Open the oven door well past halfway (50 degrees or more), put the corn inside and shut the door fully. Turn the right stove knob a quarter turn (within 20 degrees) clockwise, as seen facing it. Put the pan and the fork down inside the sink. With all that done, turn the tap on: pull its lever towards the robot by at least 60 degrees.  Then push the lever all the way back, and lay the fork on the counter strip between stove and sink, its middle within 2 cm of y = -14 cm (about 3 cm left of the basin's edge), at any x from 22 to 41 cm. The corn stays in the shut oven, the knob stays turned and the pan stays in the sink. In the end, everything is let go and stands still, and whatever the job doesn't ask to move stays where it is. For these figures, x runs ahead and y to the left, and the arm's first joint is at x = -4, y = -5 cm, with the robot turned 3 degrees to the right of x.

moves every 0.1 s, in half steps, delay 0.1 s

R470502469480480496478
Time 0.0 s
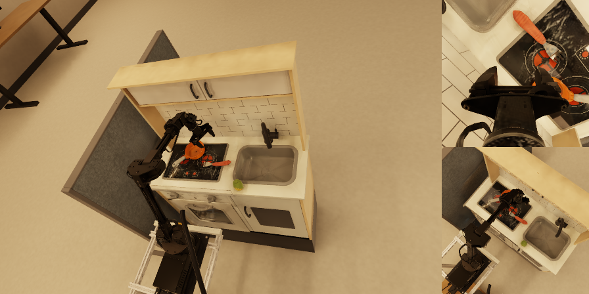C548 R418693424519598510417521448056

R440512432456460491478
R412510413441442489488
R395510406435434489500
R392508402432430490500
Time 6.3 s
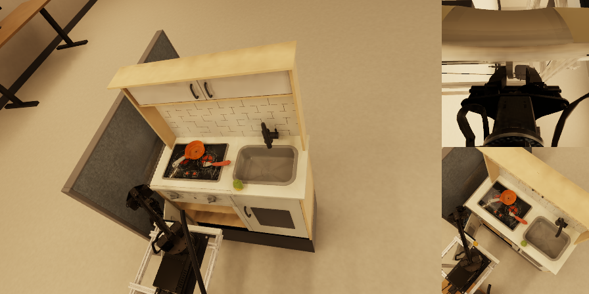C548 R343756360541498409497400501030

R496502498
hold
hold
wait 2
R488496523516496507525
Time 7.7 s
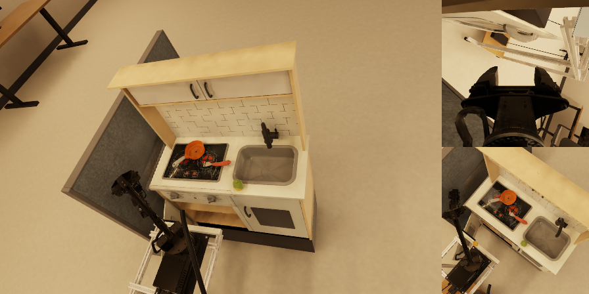C548 R327742380517565426519424437054

R507372584555542520500
R534372572545542511500
R555378564535544505500
R586398553527548499500
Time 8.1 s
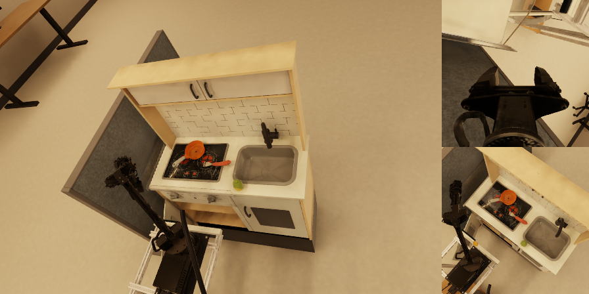C548 R329718394492587451504451413054

R611416547523552493500
R634438533516554488500
R647454523513556486500
R653472506507558484500
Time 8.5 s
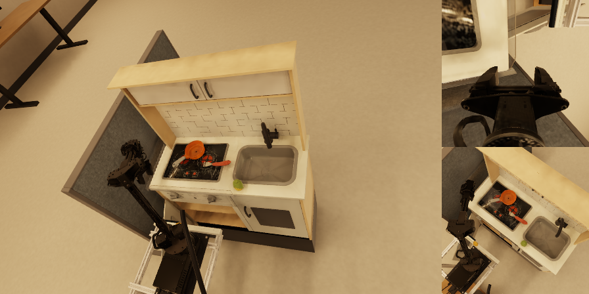C548 R349703400483593466472463411054

R656482494505560483500
R655490485504562482500
R655494481505562483500
R656496479508564482500
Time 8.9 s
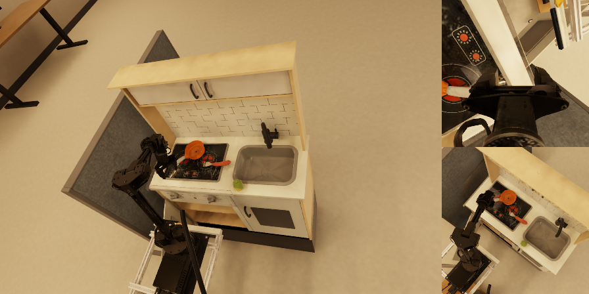C548 R378701399483595475437470428054

R657498475508566482500
R655500470510566483500
R655504466510566483500
R653508456508564482500
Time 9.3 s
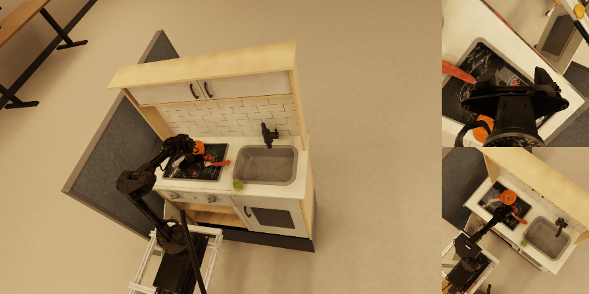C548 R406701395486598488410482459054

R650514448506562481500
R626516442505554485500
R603516440503546488500
R559512460501528494500
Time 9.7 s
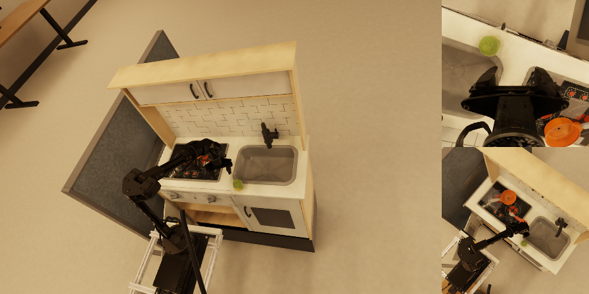C548 R432702387495600498400495494054

R524506480499512497500
R509504491
R504504495
R502504496
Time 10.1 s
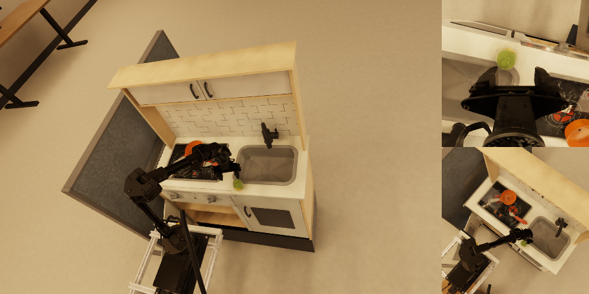C548 R437703383497600499400497502054

R502504496
R502502496
hold
hold
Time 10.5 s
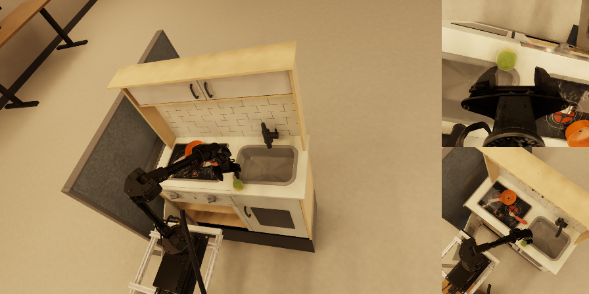C548 R437703383497600499400497503054

R516510489501508498500
R531516479502514495500
R522534484501510498500
R509546491
R498544495
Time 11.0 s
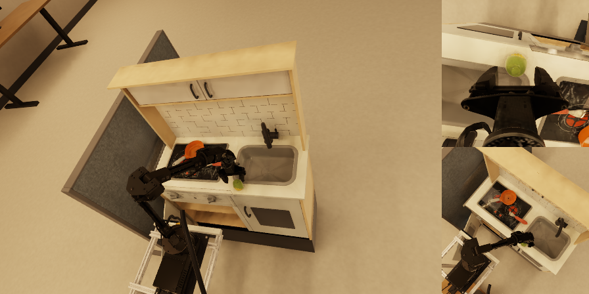C548 R441708381500600500400500508054

R497536497
R498528499
R498522499
R499512497501500503466
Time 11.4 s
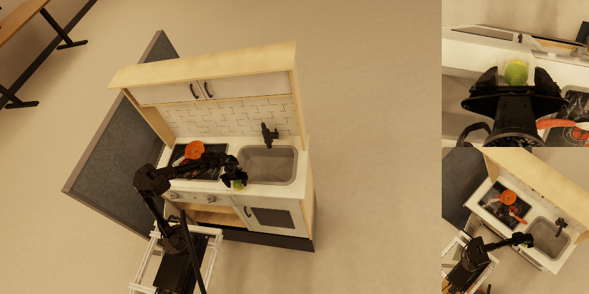C548 R441714381500600499400500508054

R499506497502500501466
R500500500502500501479
R500500500500500500487
R500500500500500500488
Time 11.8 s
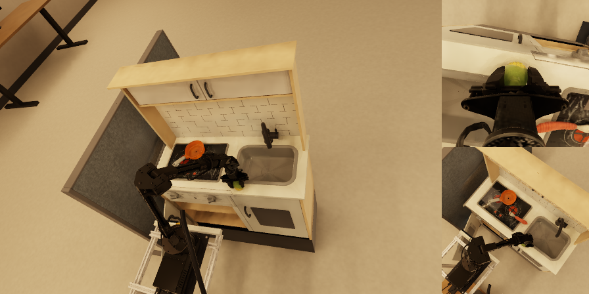C548 R441716381500600499400500508033

R499500497501500503488
R500500500
hold
hold
hold
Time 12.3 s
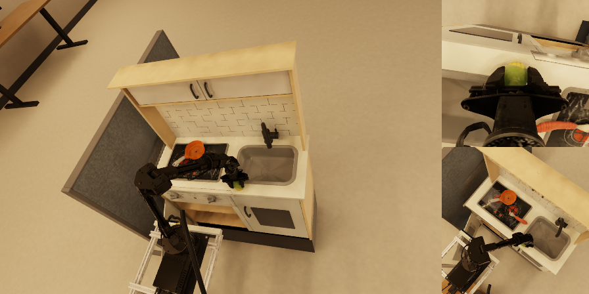C548 R441716381499600500400499509033

R495466502500488496490
R488434503498476490490
R467422490494452484490
R448422479494428480490
R437452474491422476490
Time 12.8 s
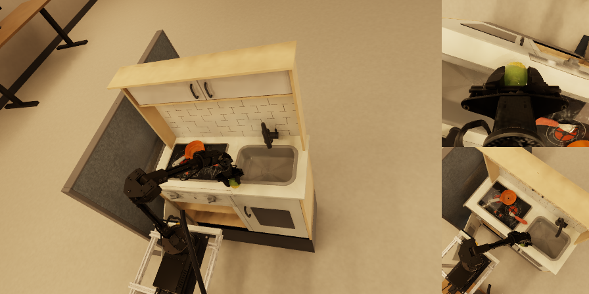C548 R438706378506600497401506486033

R440476478489424475490
R430514465481418479490
R421544456477410479490
R418570448470406484490
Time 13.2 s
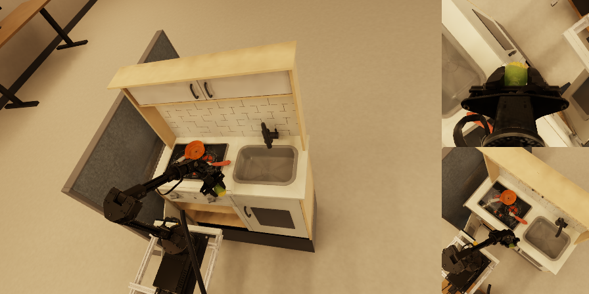C548 R425705370524597491425513436033

R422582448467404490490
R430584469463402495490
R439584490460402497490
R438600516457402498490
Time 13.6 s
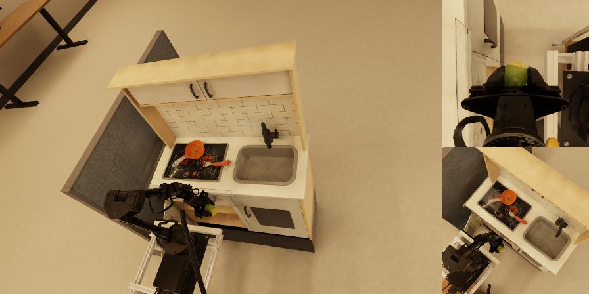C548 R412721362538592491482498402033

R433614532454402500490
R435626533455404498490
R439634539462404496490
R449630547476410490490
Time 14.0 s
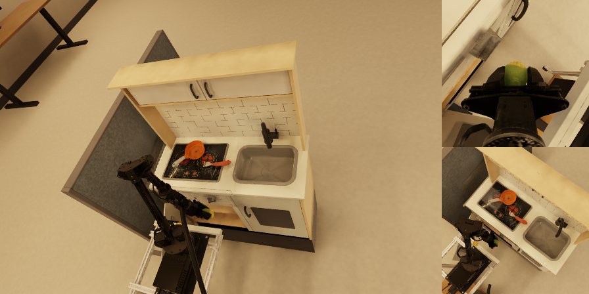C548 R401743369545589495544472415033

R455622557490418487490
R459606569514432482490
R464594576534446478490
R463566573547458483490
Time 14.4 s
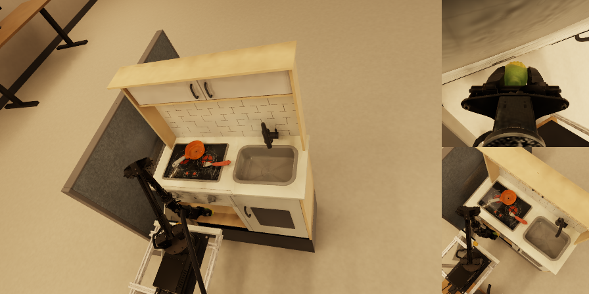C548 R392765384551583521577467446033

R463544569559470489490
R459524563563474497490
R453516558561474505490
R456514544549478508490
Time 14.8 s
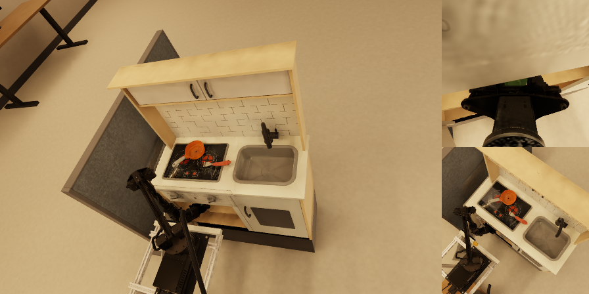C548 R385772398548561563586483451033

R464516532537482510490
R482516527525490507490
R493518525517496505490
R497510516509498504522
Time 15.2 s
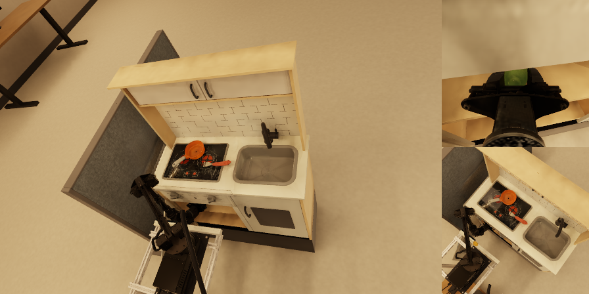C548 R380775405539546580590498458033

R497504507503498503522
R499502502503500503515
R496500505
R494500504
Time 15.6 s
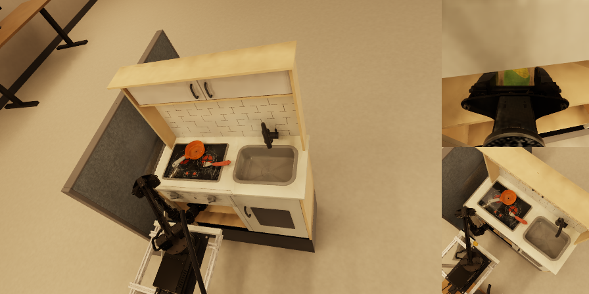C548 R379775406538544581591499458054

R494500504
R496500505
hold
hold
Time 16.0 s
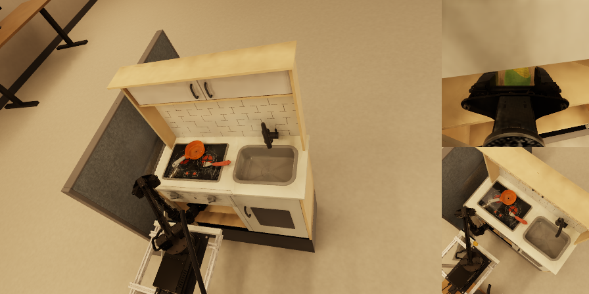C548 R379776406537544582591500458054

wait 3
R498478499508500497500
R496458498515500491500
R503448499521506487500
R511444496524512486500
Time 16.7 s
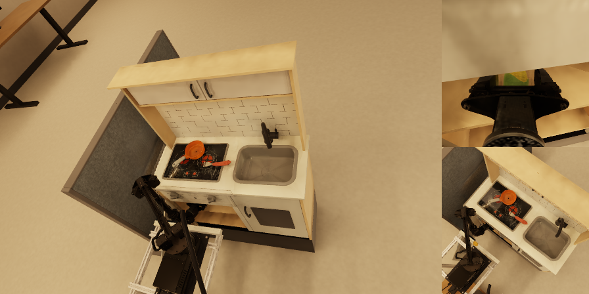C548 R380772406540537584590500457054

R541468487515532485500
R573492473504554486500
R582504458497564488500
R580508448493566490500
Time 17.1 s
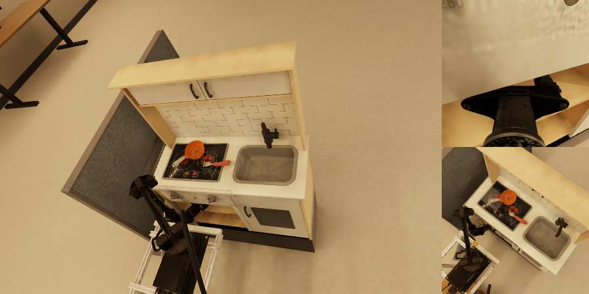C548 R389765402564524573575498434054

R562508438483566495500
R543504438474564499500
R507494440456546507460
R480486441442532514460
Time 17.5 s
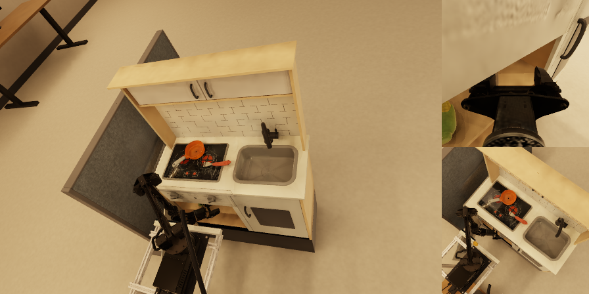C548 R401768389590529532538481409047

R449470451434516526460
R431460459431504537479
R407438479442494547500
R392422492451488553500
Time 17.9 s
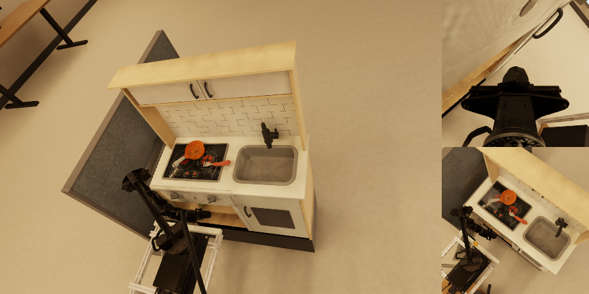C548 R392763378585553498534444425000

R383416503464482556500
R380416510475480557500
R374420512484478552500
R368422516489478550500
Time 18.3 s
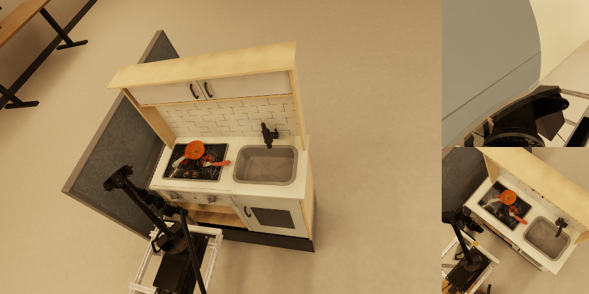C548 R370748377560579486563443447000

R374446512490476548500
R382466509492474547500
R410510502490474537500
R430544500487476529500
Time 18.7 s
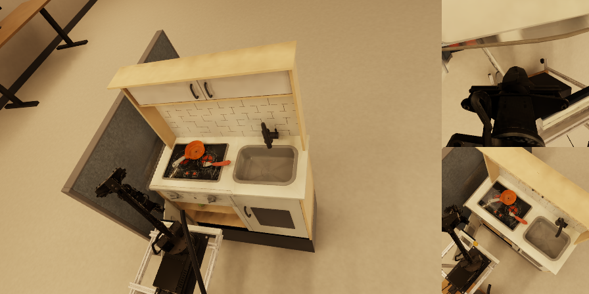C548 R347739378535593487586463464000

R457560498489484519500
R481570494493492510500
R492544492496494505500
R498516495
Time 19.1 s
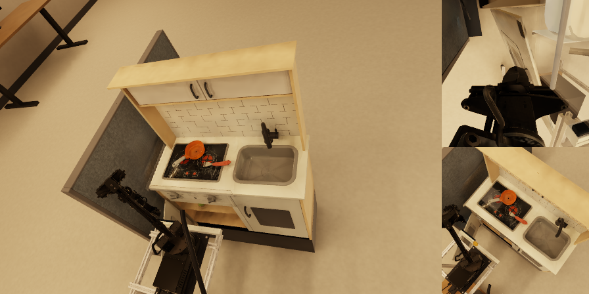C548 R339749379524596484593473474000

R496502498
R496500500
R495500498
R495500498
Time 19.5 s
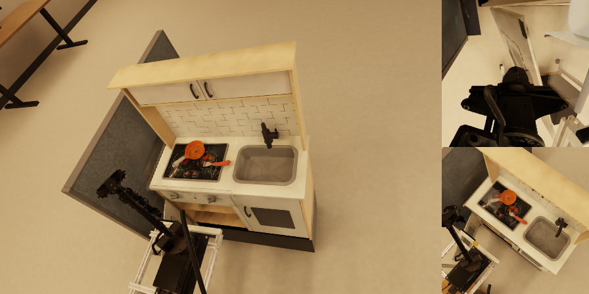C548 R339750378524596484593472475000

hold
hold
hold
hold
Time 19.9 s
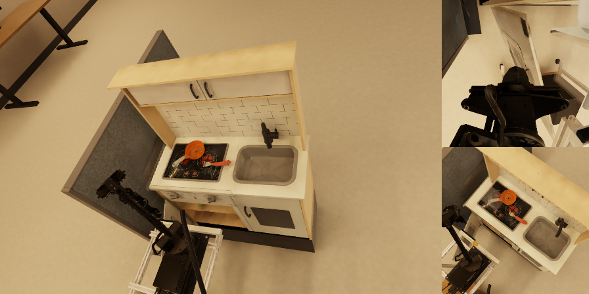C548 R339750378524596484593473476000

R530498491499500497500
R559496485498502495500
R582496477491502485500
R584492483490502483500
R589494498500502480500
